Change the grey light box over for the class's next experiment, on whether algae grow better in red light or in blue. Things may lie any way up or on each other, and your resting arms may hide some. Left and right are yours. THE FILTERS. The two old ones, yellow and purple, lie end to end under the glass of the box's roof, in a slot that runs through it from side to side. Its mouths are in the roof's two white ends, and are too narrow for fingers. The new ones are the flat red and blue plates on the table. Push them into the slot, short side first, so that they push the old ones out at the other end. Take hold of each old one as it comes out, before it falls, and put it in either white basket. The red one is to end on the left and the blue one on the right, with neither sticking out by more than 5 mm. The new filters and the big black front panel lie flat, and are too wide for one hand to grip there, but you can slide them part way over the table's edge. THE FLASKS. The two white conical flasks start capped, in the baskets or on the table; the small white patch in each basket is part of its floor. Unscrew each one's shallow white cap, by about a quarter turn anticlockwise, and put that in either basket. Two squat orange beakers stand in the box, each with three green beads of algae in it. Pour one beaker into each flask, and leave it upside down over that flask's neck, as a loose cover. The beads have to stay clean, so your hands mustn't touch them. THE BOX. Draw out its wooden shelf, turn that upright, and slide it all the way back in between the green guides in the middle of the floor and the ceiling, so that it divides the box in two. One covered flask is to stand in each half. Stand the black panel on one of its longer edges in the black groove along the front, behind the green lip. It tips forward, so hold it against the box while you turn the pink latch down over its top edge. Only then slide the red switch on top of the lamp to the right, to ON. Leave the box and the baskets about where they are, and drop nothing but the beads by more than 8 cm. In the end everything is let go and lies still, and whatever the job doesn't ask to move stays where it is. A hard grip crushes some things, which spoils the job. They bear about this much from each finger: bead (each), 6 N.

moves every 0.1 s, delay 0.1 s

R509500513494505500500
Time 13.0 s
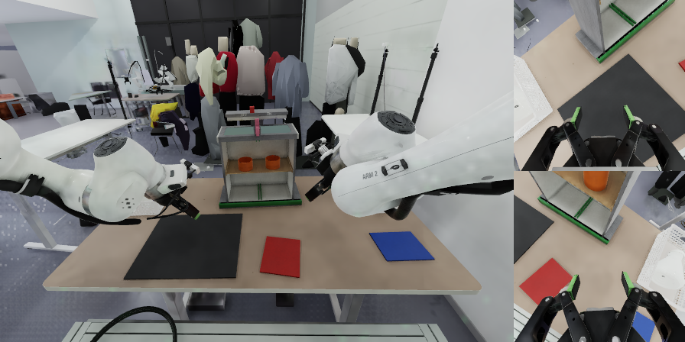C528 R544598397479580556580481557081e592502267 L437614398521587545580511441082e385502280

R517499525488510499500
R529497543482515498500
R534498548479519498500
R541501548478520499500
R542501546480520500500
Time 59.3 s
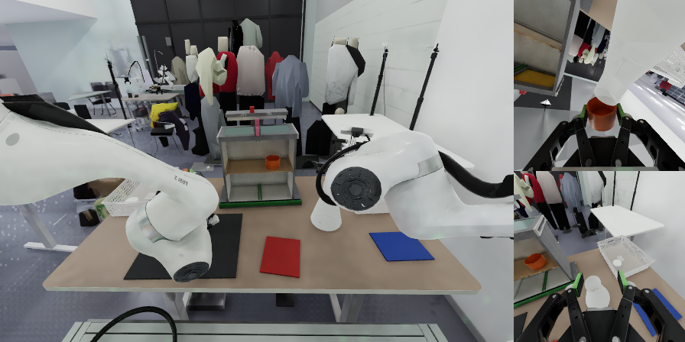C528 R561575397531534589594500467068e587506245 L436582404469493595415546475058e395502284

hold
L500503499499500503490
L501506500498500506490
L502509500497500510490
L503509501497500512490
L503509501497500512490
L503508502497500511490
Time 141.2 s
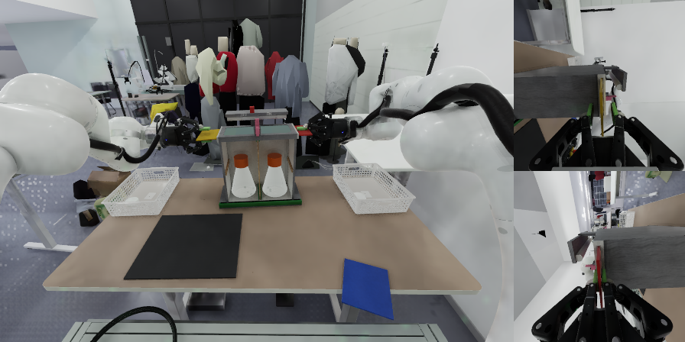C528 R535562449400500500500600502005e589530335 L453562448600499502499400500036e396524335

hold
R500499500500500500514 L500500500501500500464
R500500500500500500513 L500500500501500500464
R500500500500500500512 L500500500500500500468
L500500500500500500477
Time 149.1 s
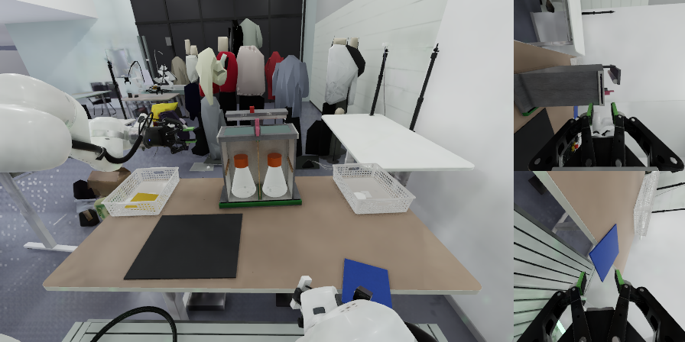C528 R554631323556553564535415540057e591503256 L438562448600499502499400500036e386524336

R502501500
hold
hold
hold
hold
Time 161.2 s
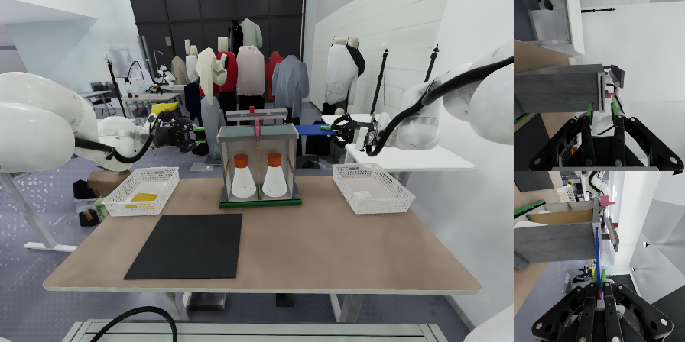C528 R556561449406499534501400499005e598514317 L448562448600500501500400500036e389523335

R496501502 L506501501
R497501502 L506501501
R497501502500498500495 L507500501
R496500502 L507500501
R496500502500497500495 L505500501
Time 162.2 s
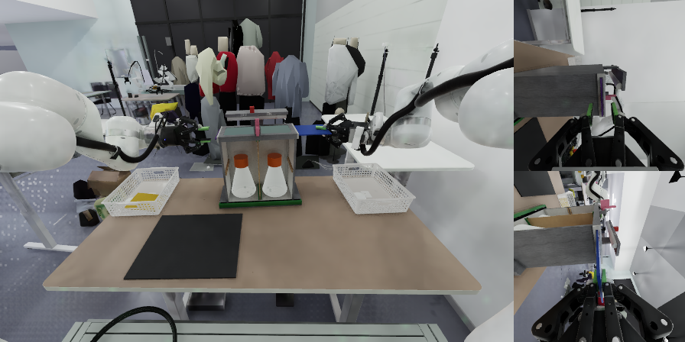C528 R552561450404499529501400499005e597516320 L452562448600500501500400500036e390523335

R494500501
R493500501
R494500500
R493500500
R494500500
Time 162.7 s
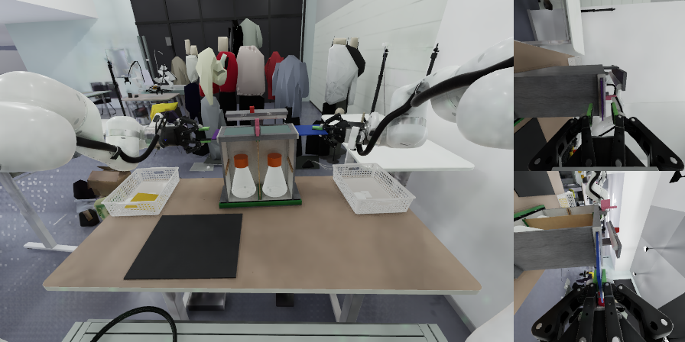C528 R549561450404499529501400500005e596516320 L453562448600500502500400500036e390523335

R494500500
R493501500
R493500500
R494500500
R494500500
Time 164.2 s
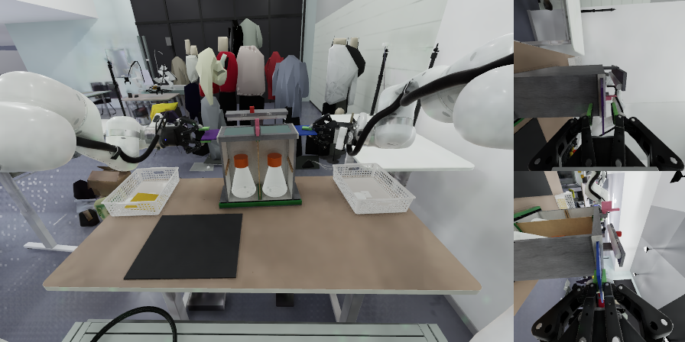C528 R539561450404499529501400500005e594515319 L452562448600500502500400500036e390523335

R493500500
R493500500
R493500500
R495500500
R496500500
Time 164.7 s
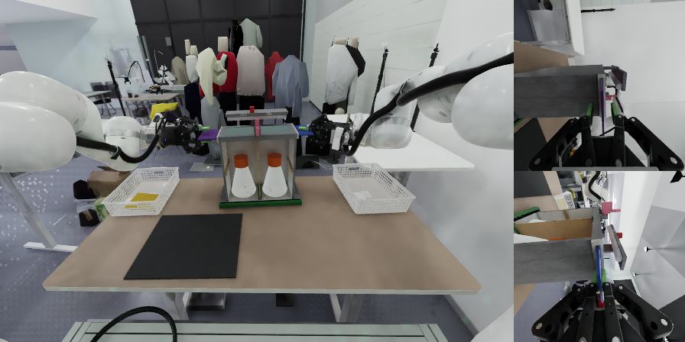C528 R536561450404499529501400500005e593515319 L452562448600500502500400500036e390523335

R497500500
R498500500
hold
hold
hold
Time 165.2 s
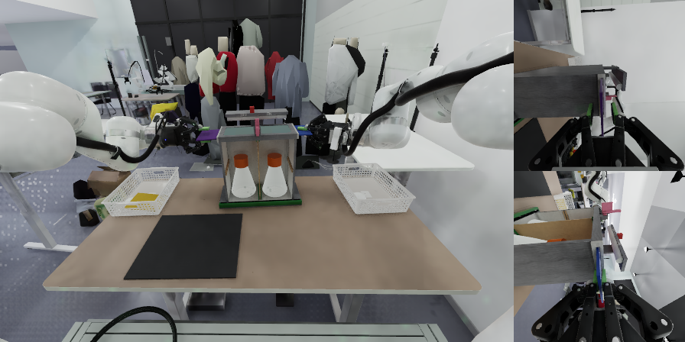C528 R535561450404499529501400499005e593515319 L452562448600500502500400500036e390523335

R499500500500500500514 L500500500501500501464
R500500500500500500513 L500500500501500501464
R500500500500500500512 L500499500500500501467
L500499500500500500476
L500500500500500500485
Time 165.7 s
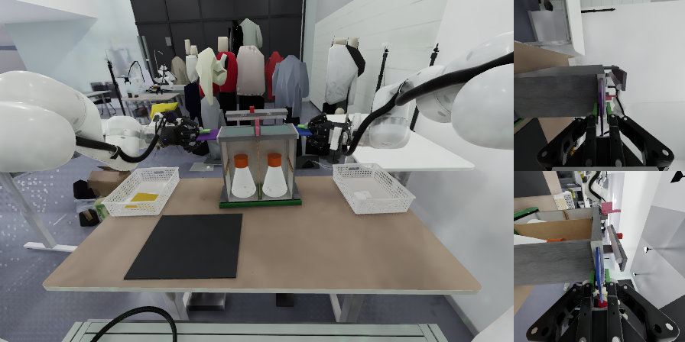C528 R535561450404499530501400499018e593515319 L452562448600500502500400500006e390523335

L500500500500500500494
L500500500500500500495
L500500500500500500495
L500500500500500500495
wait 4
R505501500500496500500
R511500500500492500500
R520500501500488500500
R523500501500486500500
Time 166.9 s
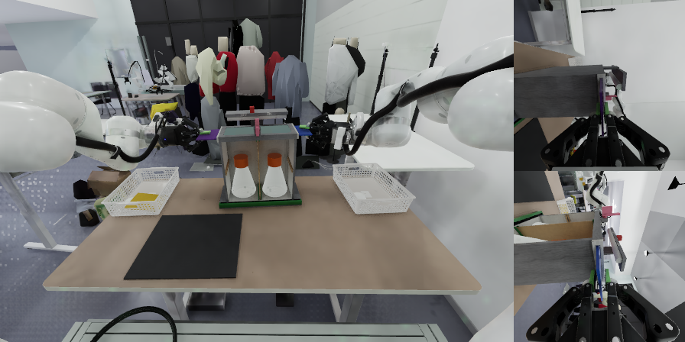C528 R541562449402499518501400499018e596520325 L452562448600500502500400500005e390523335

R522499500500485500500
R521499501500485500500
R515500501500489500500
R510500501500493500500
R502500500
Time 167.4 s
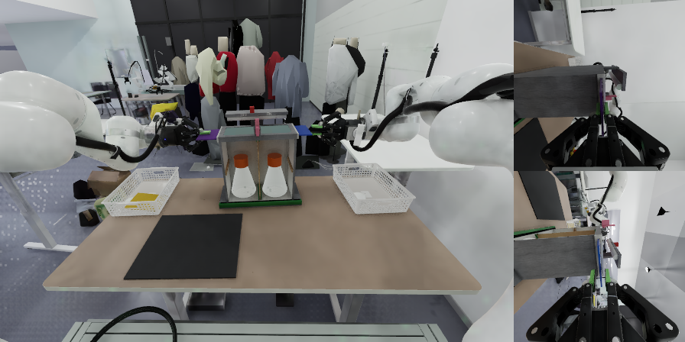C528 R549562449400498500502400499018e601529334 L452562448600500502500400500005e390523335

hold
hold
hold
hold
R500500500499500500482 L491500500
R500500500500500500482 L482500500
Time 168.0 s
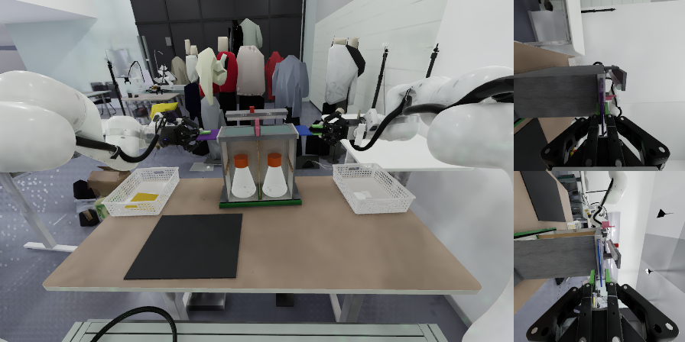C528 R549562449400499499501400500010e601531335 L450562448600500502500400500005e389523335

R500500500500500500485 L470500499
R500499500500500500494 L466500498
R495500500 L465500498
R489500500 L465500499
R481500500 L458509497500501506495
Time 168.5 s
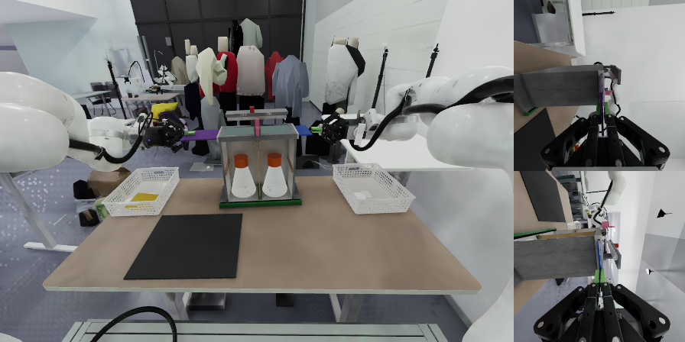C528 R547562449400499498501400500000e601530335 L434562448600500502500400500005e385523336

R477499500 L451518495500501511495
R476499500 L446525492500501517495
R477500500 L446530491500502519495
R481500500 L446533492499502520495
R485500500 L445532493499501520495
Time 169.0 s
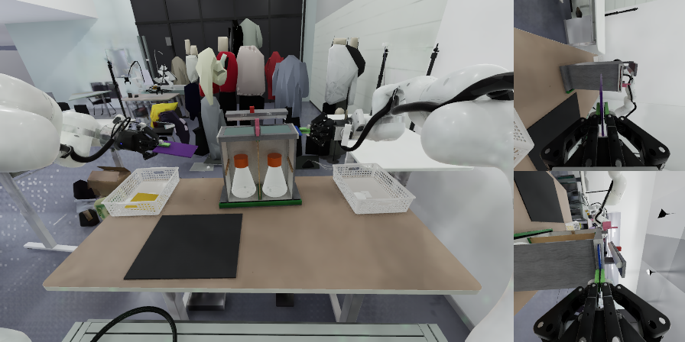C528 R535562449400499498501400500000e597529335 L406576444595530501530405500005e379524336

R492499500 L444532492500501520495
R495500500 L445531492500501520495
R511500500 L451535493499501518495
R524499501 L455538494500501516495
R528499500 L470542497500501511495
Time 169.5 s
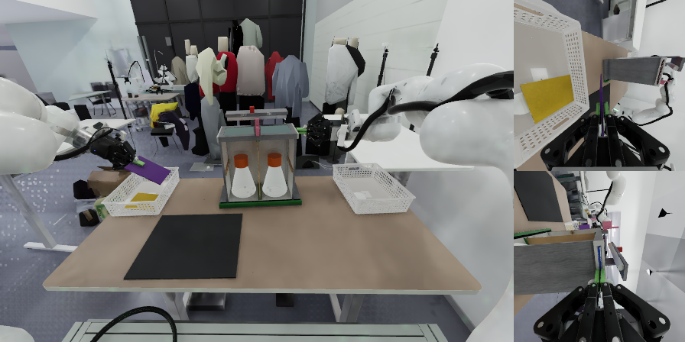C528 R538562449400499499501400499000e597529334 L378595441579561500561421500005e376526338

R521499500 L481543498500500507495
R505501501 L494543499
L498539500
L501526500
L500517501
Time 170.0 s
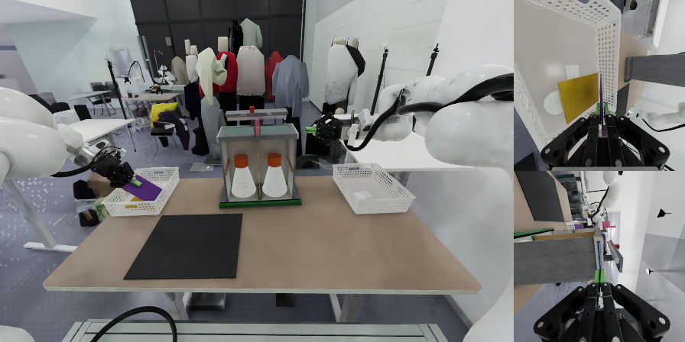C528 R543562449400499499501400499000e600530335 L374615440575566499566425500005e375530341

L500505501
L499501501
hold
hold
R503502488504495495500 L500500500500500500540
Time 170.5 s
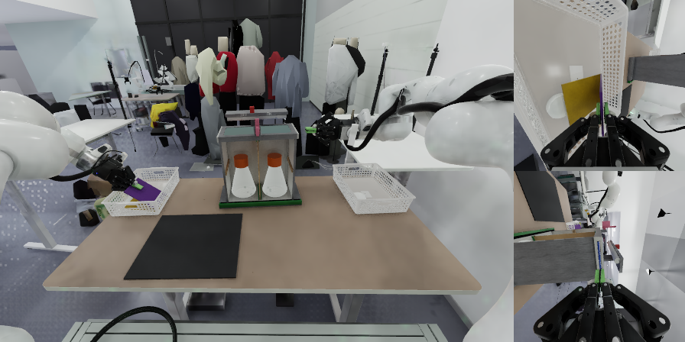C528 R543562449400499499501400499000e600529334 L374617440575566500566425500005e375531342

R506504476509490490500 L500500501500500500540
R511504466514485484500 L494495500500500500540
R512505462517483482500 L489490500500500500540
R510507464518481480500 L482484499500500500540
R509507468518481481500 L479481499499501500540
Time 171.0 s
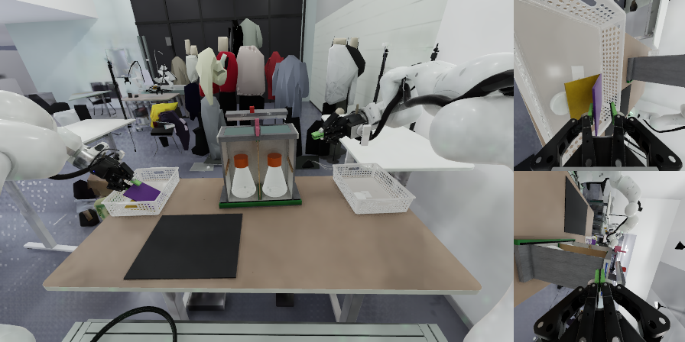C528 R548564432408530476478407471000e599527332 L370613440576565501565424500041e373531342

R508507473518480481500 L480472499499501500535
R508506476518479481500 L482465499499501500526
R506505480518479480500 L489457499499500501518
R505504483517479480500 L493453498499500501509
R505503486517479481500 L518473494499501506500
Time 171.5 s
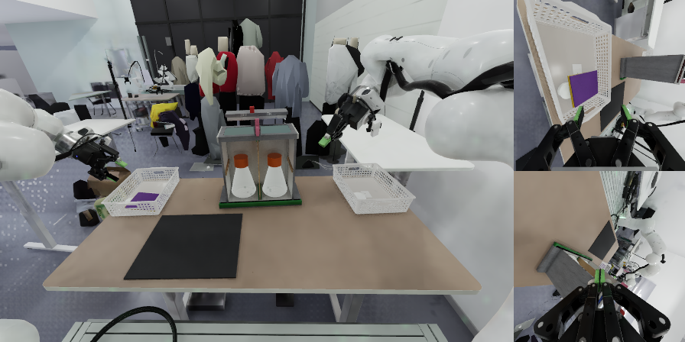C528 R551567420439569462468434432000e592523328 L362593440575566500566425500076e371528339

R506503488516479481500 L538495489498503511500
R505503490517479480500 L558516487499502515500
R504502490517479480500 L556520486500501516500
R505502491518479480500 L551522483501499516500
R506502492518479481500 L552521485501499517500
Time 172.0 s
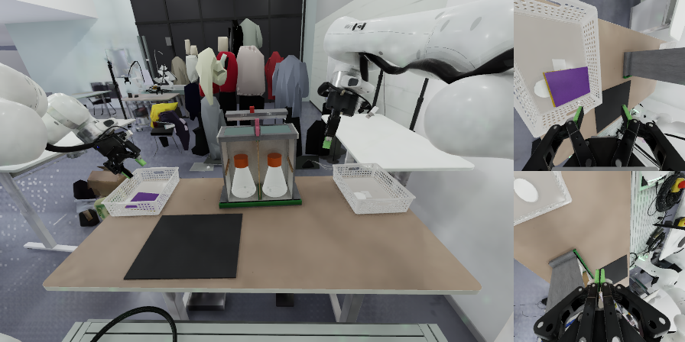C528 R554567415483595473483470406000e584515317 L387597434557582497582443499076e384517327

R506502492518479480500 L554522487502499516500
R506501491518479480500 L553523487503499515500
R506500491518479480500 L549527488503500514500
R507500490518480481500 L549528489502501514500
R507499490519479481500 L548531490501500515500
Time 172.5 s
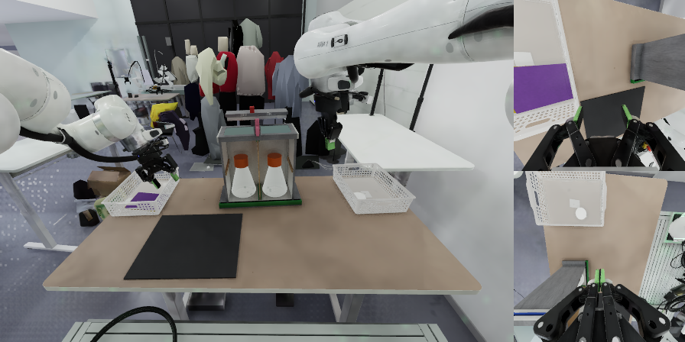C528 R557565411528595511522506403000e584505292 L418611428530595500595470496076e395510316

R507499489519478481500 L546533491500499516500
R506499487518478482500 L544533490500499518500
R505500487517478482500 L541532491499499518500
R505501488516477482500 L530523494500498514500
R505501487516476481500 L518515498500499509500
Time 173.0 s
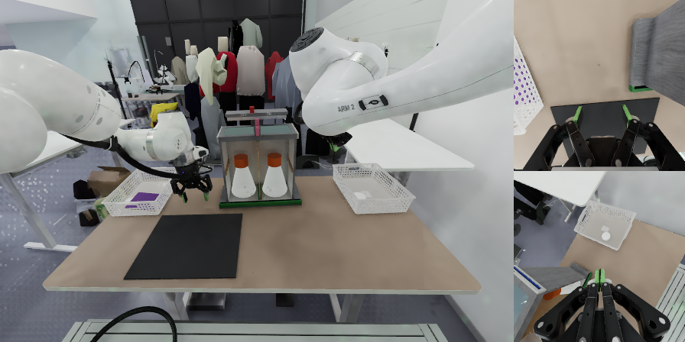C528 R558564406543575551560518422000e591502271 L439626423504600500600496498076e404513317

R504502486516476481500 L503504500500499504500
R505503485515477481500
R505506486514478481500
R505505487514479481500 L498500499
R503506490510484486500
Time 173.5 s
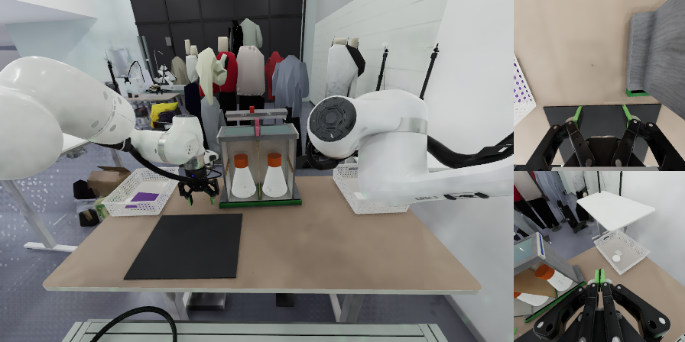C528 R560565400535541584591505459000e598504252 L440627423500600500600500499076e407514318

R503504493506490491500
R501500498503496496500
hold
hold
hold
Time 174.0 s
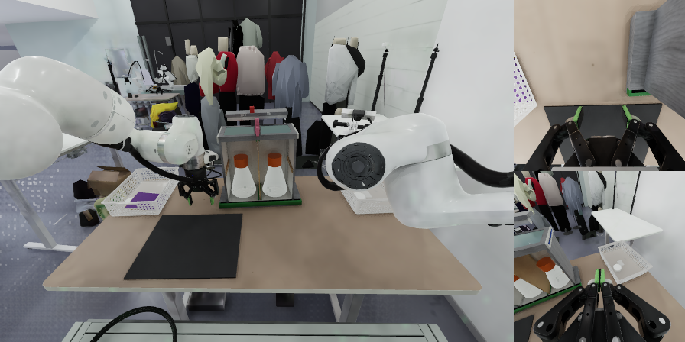C528 R561565398531534589594500467000e599506246 L440627423500600500600500498076e407514319

hold
L500508499
L500515499
L500522501
L502523502
L501516502
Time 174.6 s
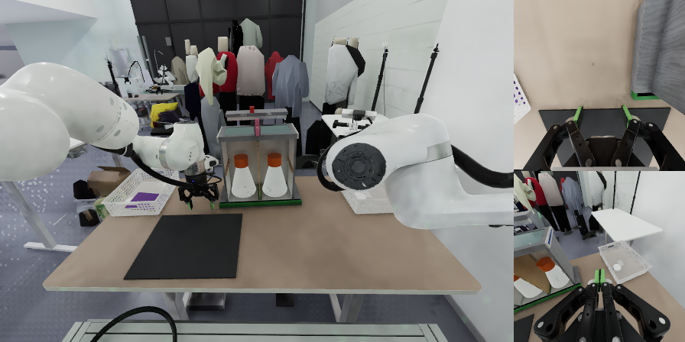C528 R561565398531534589594500467000e599506246 L439634422500600500600500498076e408515320

L501509502
L501504501
L501506501
L501506501
L501504502
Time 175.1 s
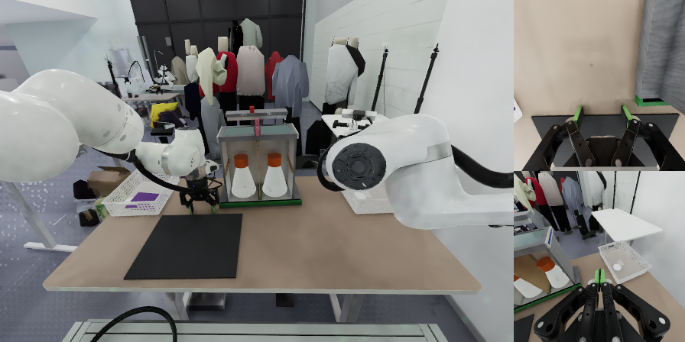C528 R561565398531534589594500467000e599506246 L439637422500600500600500498076e409517321

L501503502
L501503502
L501503502
L501503502
L501503501
L501503501
L501503501
L501503501
L501502499
L501501498
L501501492
L501501487
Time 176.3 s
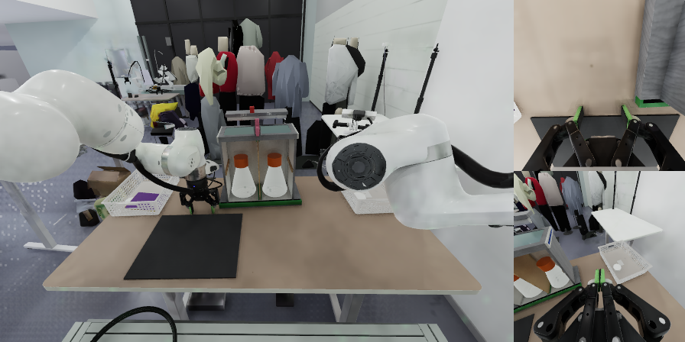C528 R561565398531534589594500467000e599506246 L440637422500600500600500498076e409516321

L500501482
L499501483
L499501484
L499501484
L499501484
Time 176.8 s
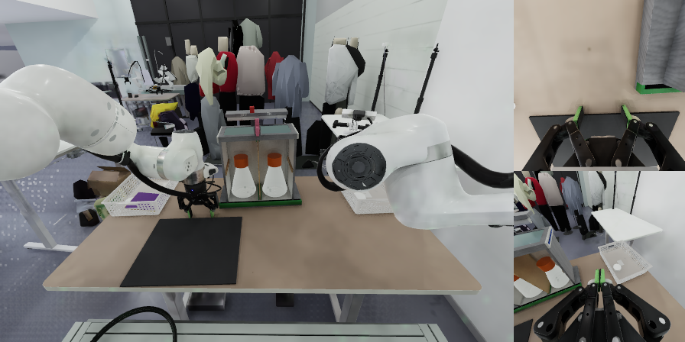C528 R561565398531534589594500467000e599506246 L440637416501600500600499498076e407514318

L500500500
L500500500
L500500507
L501495497
L501495501
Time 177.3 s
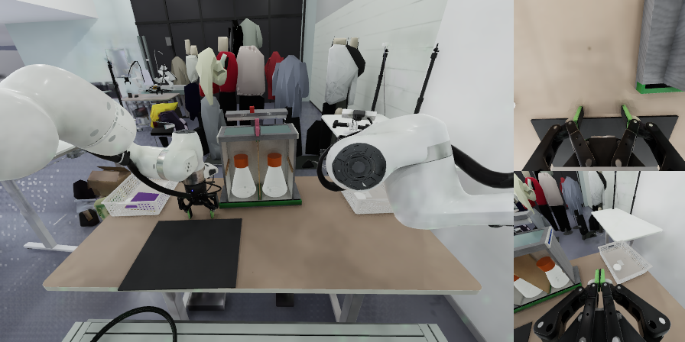C528 R561565398531534589594500467000e599506246 L440637416500600500600500498076e407514317

L500496502
L499499503
hold
hold
hold
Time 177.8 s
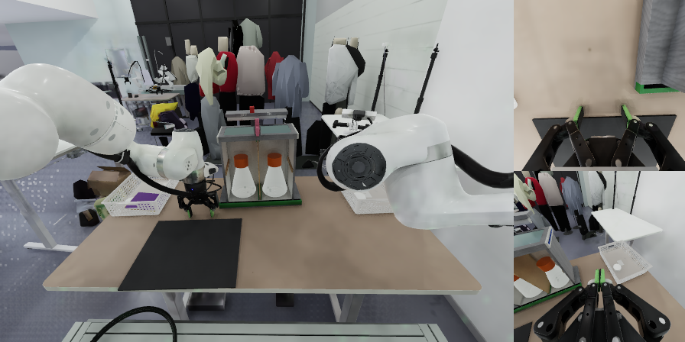C528 R561565398531534589594500467000e599506246 L440636416500600500600500498076e406513316

hold
L500489500
L500480501
L499472499
L497474497
L498486497
L499497499
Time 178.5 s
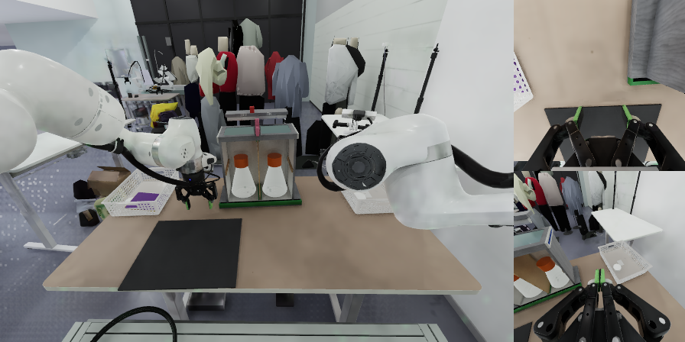C528 R561565398531534589594500467000e599506246 L440625416501600500600499498076e404511314

L499502500
hold
hold
hold
hold
hold
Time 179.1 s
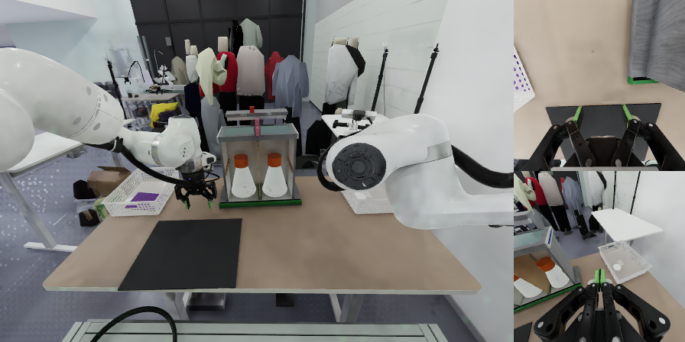C528 R561565398531534589594500467000e599506246 L439626416500600500600500498076e404511314

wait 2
L500508499
L500515498
L501523498
L502524499
L501517500
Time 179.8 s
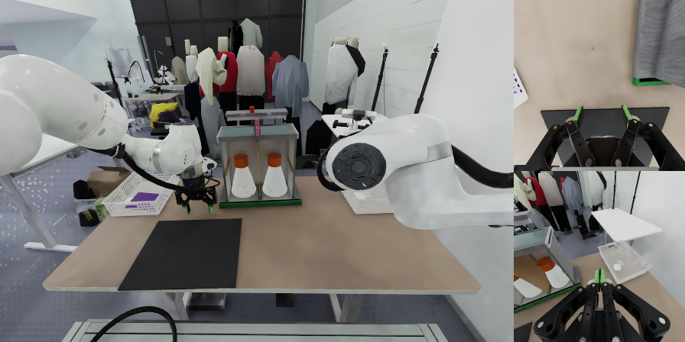C528 R561565398531534589594500467000e599506246 L439634415500600500600500499076e405512315

L501509500
L501504500
L501505500
L500505501
L501504501
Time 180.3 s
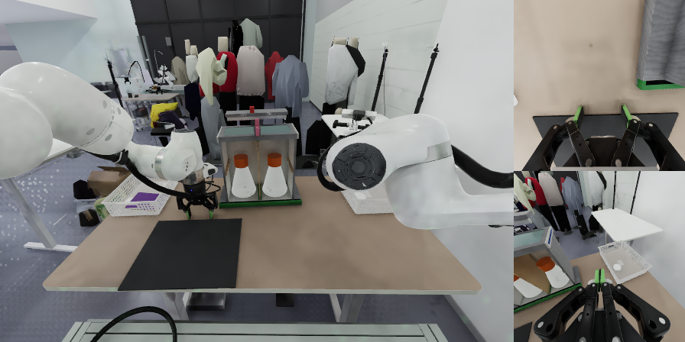C528 R561565398531534589594500467000e599506246 L439637415500600500600500499076e407513317

L501502501
L501502501
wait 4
L501500498500499500500
L501500496
L501500490
